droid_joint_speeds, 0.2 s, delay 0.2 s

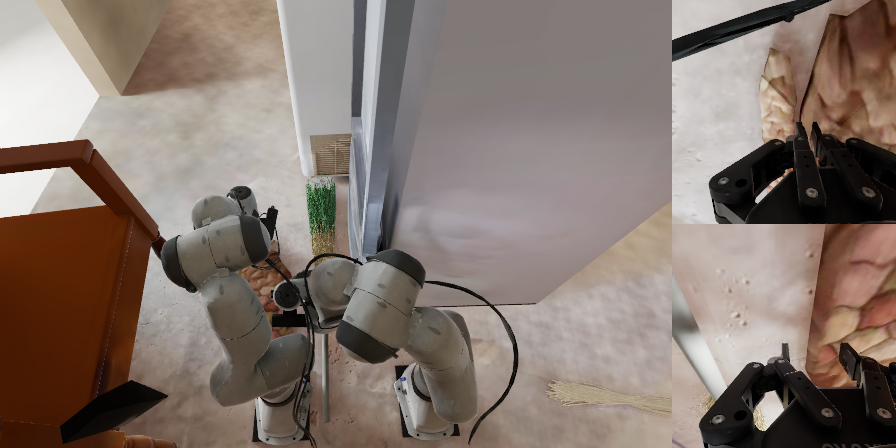R joints 86 23 -31 -140 -44 174 105, 312 206 27, 38 9 -92, 1 99 10, 56. L joints 21 22 -6 -130 17 154 -83, 524 373 31, 2 10 -99, -100 10 -1, 9. Camera -176 39 1238, 54 0 -84, -3 -100 -2

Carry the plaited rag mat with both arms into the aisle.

[-0.04, -0.01, 0.04, 0.00, 0.02, -0.02, -0.04, 0.82, 0.00, 0.00, 0.00, 0.00, 0.00, 0.00, 0.00, 1.00]
